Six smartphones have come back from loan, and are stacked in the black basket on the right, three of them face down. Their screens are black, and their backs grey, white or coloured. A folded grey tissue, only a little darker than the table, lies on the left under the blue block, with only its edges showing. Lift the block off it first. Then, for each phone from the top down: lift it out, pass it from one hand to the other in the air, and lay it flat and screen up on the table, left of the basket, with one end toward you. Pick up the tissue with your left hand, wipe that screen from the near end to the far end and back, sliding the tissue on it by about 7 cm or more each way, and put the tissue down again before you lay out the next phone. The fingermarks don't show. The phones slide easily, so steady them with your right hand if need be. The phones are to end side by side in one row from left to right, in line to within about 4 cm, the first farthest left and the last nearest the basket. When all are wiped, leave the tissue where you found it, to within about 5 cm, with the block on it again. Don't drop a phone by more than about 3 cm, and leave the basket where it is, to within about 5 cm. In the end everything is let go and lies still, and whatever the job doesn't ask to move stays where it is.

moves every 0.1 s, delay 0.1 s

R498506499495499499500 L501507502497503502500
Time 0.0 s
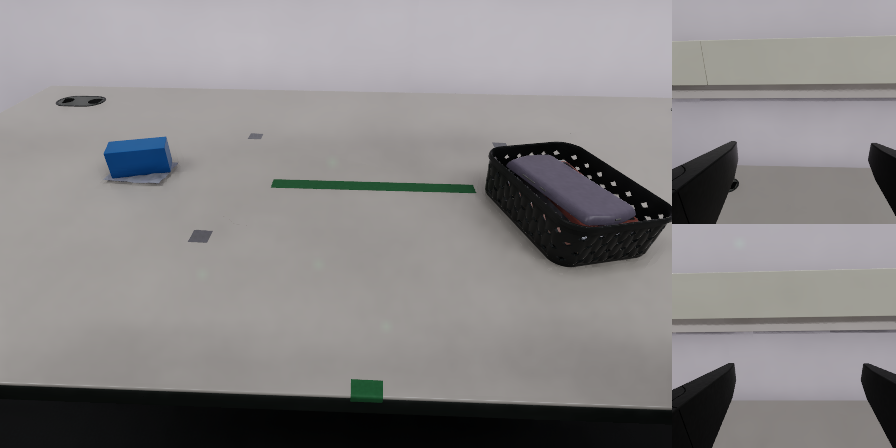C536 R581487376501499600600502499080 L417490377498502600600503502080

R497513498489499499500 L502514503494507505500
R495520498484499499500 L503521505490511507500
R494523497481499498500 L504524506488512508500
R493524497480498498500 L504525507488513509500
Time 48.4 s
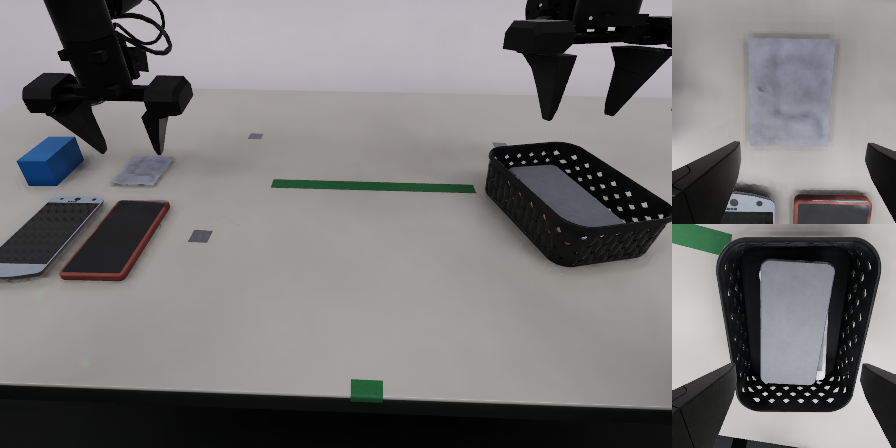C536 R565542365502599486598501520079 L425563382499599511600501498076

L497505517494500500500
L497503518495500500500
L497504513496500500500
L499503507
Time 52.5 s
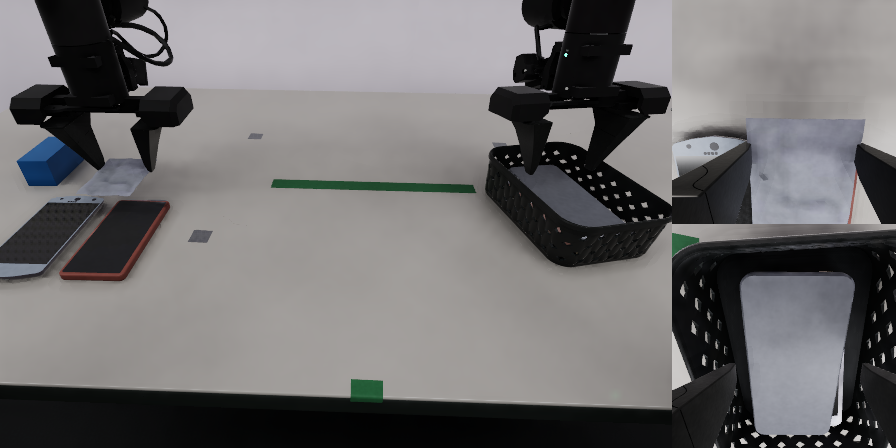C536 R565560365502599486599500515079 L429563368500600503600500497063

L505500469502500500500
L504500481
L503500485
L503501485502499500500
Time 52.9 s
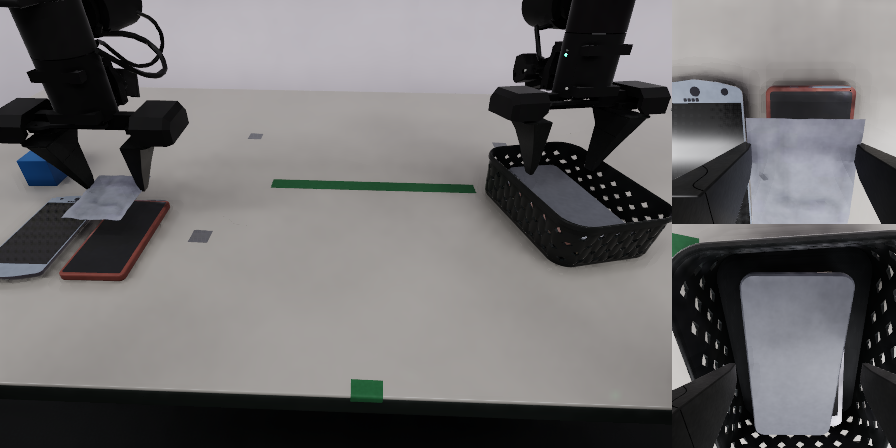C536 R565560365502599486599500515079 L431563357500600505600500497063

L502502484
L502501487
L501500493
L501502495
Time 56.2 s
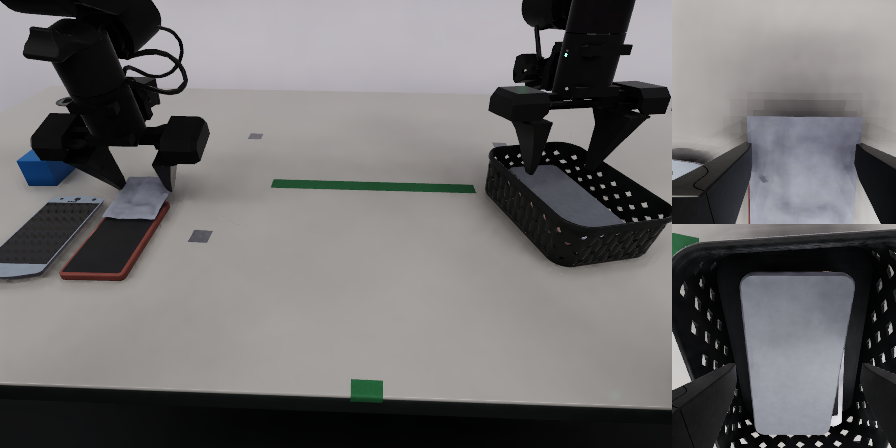C536 R565560365502599486599500515079 L433570370500597525600501498063

L500500494
L499501482503500500500
L499501474504500500500
L499501468506500499500
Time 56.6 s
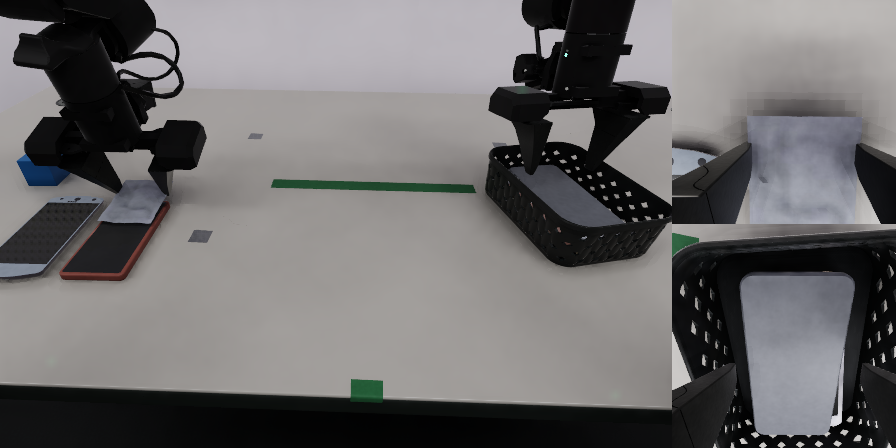C536 R565560365502599486599500515079 L433570366500596528600501498063

L499501467506500500500
L499501467506500500500
L499501468506500500500
L499501472505500500500
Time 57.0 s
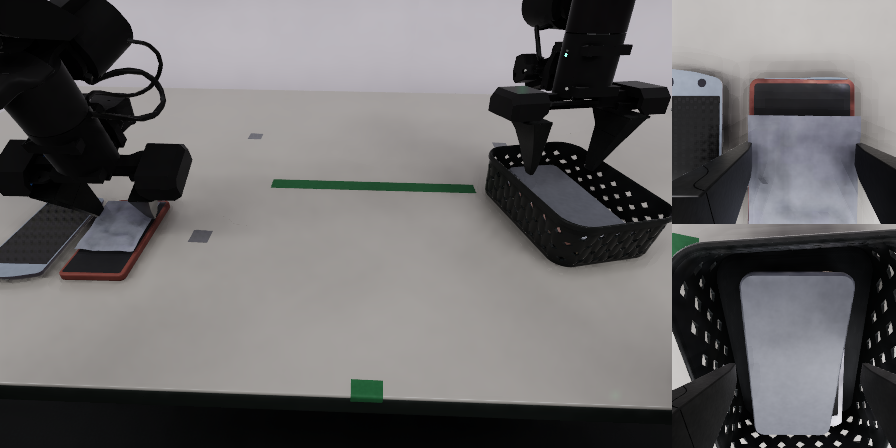C536 R565560365502599486599500515079 L433570353500593536600501497063

L500500477504500500500
L500500485503500500500
L500500490
L499491497
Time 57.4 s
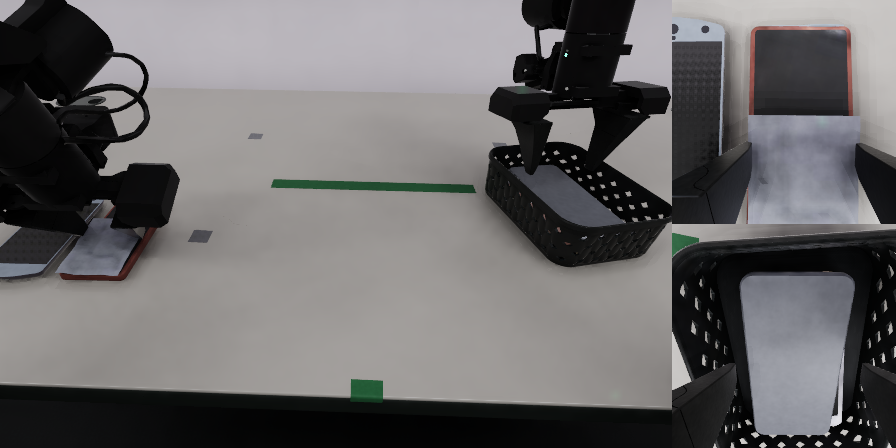C536 R565560365502599486599500515079 L433570345500591541600501497063

L499482501
L498481507
L498483509
L499491506
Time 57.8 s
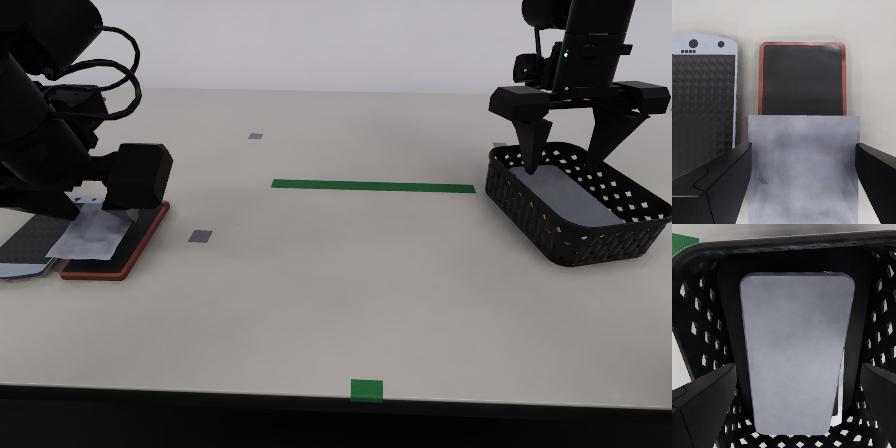C536 R565560365502599486599500515079 L432564346500591541600501498063

L500497502
hold
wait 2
L499500509
L497500517
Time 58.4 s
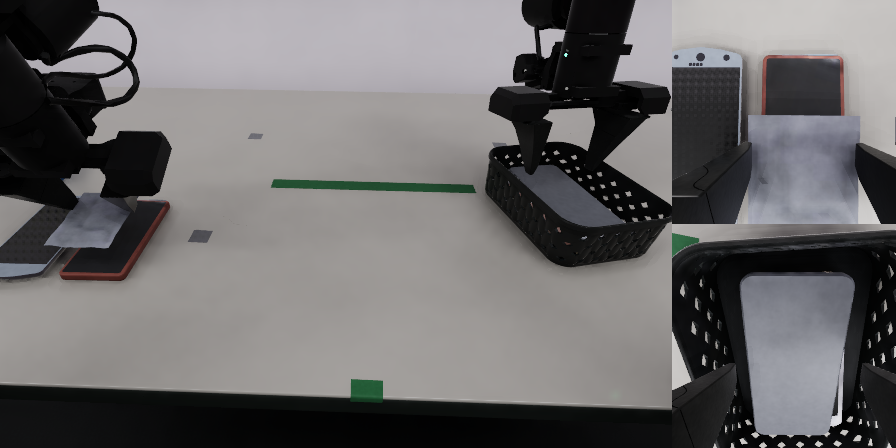C536 R565560365502599486599500515079 L432563348500591541600501498063

L495499529498500500500
L494499534
L493499537497500500500
L494500537497500500500
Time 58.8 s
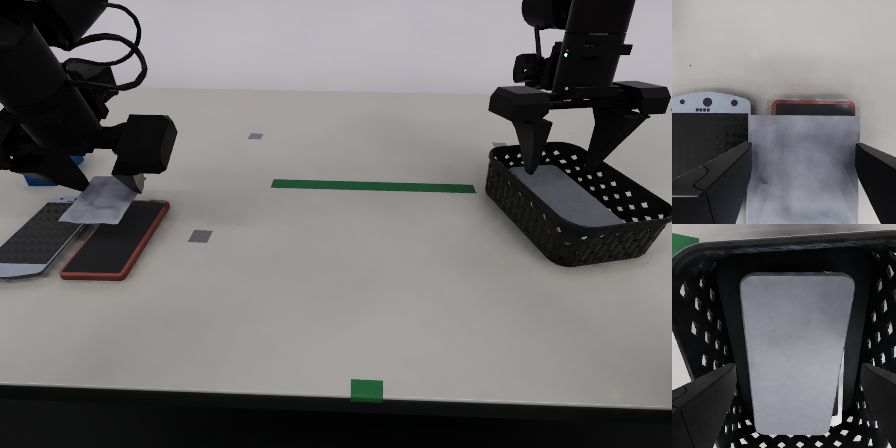C536 R565560365502599486599500515079 L430563359500592539600501498063

L494500536497500500500
L494500536497500500500
L493500536497500500500
L493500536497500500500
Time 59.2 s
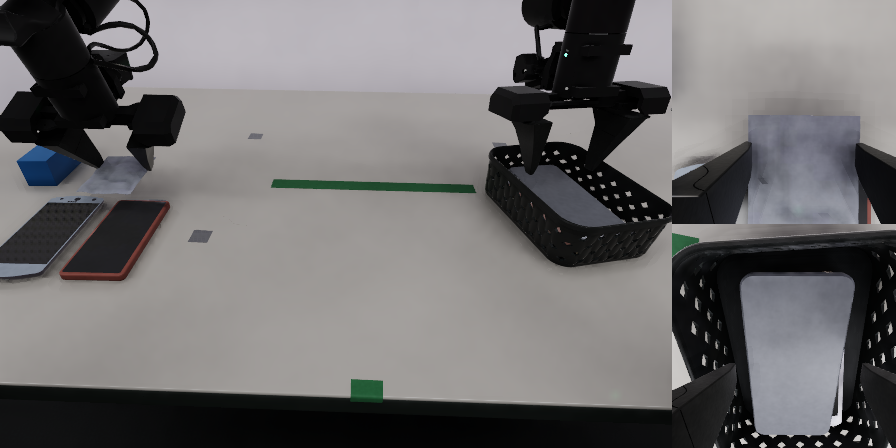C536 R565560365502599486599500515079 L427563373499594535600501498063

L494503536497501500500
L494505536497501500500
R500506500 L495510531
R500510501 L496513528498500500500
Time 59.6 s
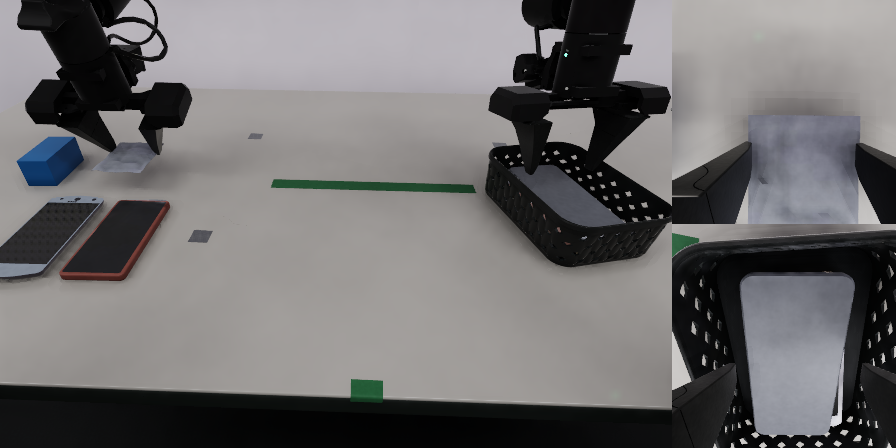C536 R565560365502599486599500515079 L425565387500595531600501497063

R500514499499501500500 L497517517
R500514499 L499517509
R499510500 L499514502
R499507500 L500509501
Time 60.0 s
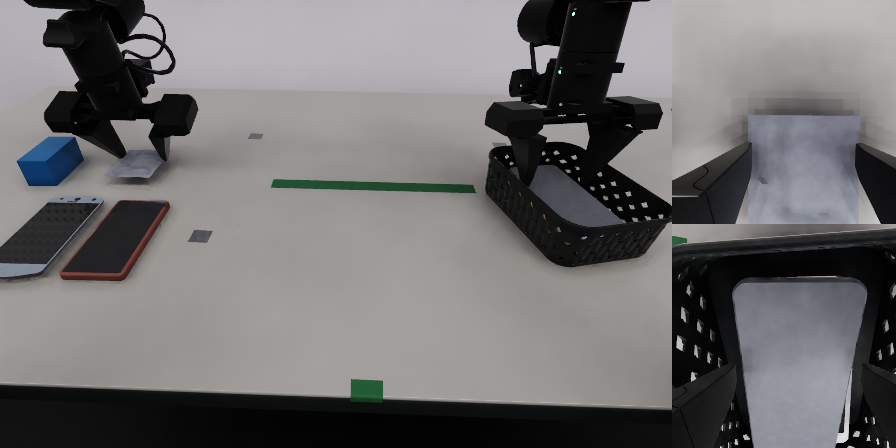C536 R565565365502599485599500514079 L424571393500596529600501498063

R500503500 L500504500500500500517
L500502500499500500517
R500500499500500500480 L500501501500500500513
R500500499500500500480
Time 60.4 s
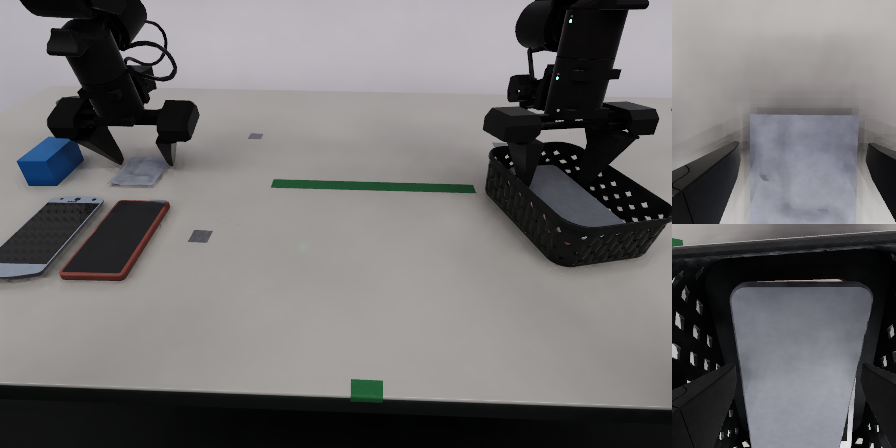C536 R565566365502599485599500514076 L424573393500596529600501498078

R500501499500500500487 L501493499
R500500501500500500490 L500486499
R500492500500500500490 L508478494497498495500
R500484500500500500490 L516474490494497490500
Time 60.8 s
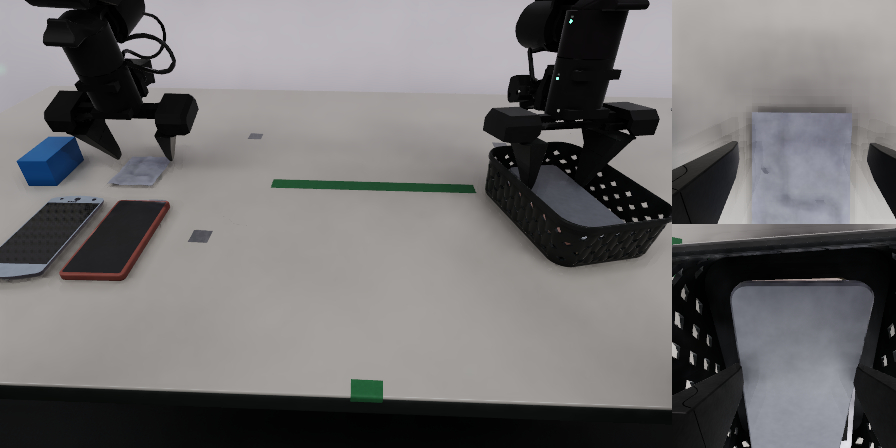C536 R565566365502599485599500514070 L424570393500596529600500498079

R500473499 L523474487492496487500
R500466499 L524477486492496486500
R494465499499503504490 L525478485492496485500
R488468498498507508490 L526479484492496485500
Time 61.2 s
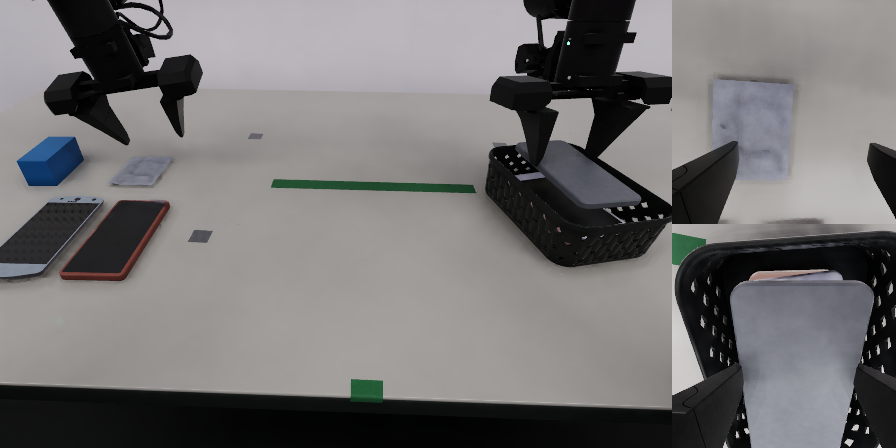C536 R564555365501599485599501513070 L433560388516597519598483504079

R482475497497510513490 L527479484491496485500
R479480497497512515490 L527480484491495485500
R478484497496513516490 L527480484491495484500
R478486497496513516490 L526480484491495484500
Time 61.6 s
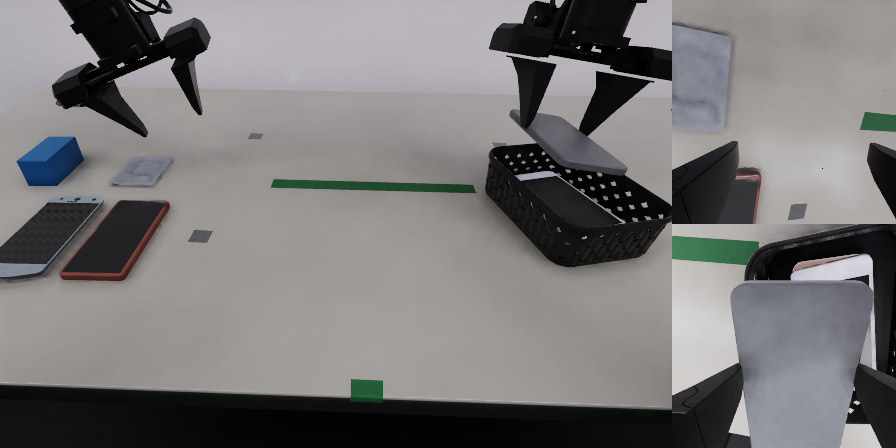C536 R557546364482597482598518499070 L443552381535593509592464514079

R478487497496512516490 L527480484491496484500
R477488497496512516490 L527480484491496485500
R477488497496513516490 L527480484491495485500
R478489497496513516490 L527480483491495484500
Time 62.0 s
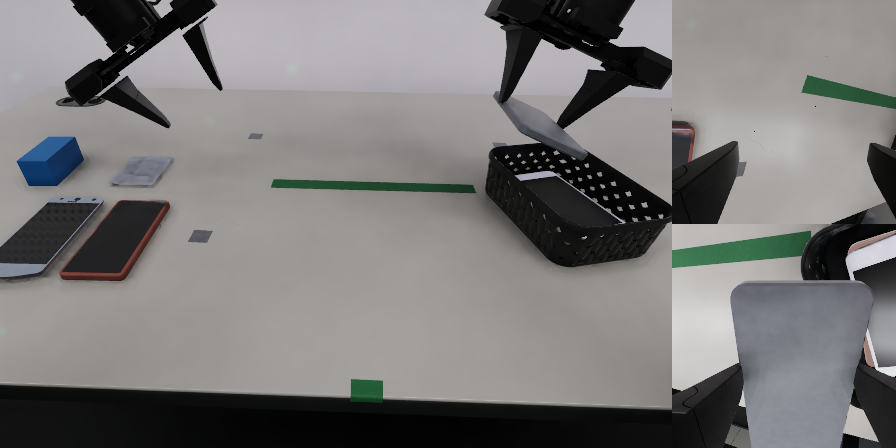C536 R548541363459589482590538480070 L454544375554584501582448525079

R478489497496513517490 L526481483491496484500
R478489498496513517490 L527480483491496484500
R478490498496513516490 L526480483490496485500
R478490498496512516490 L526480484490495485500
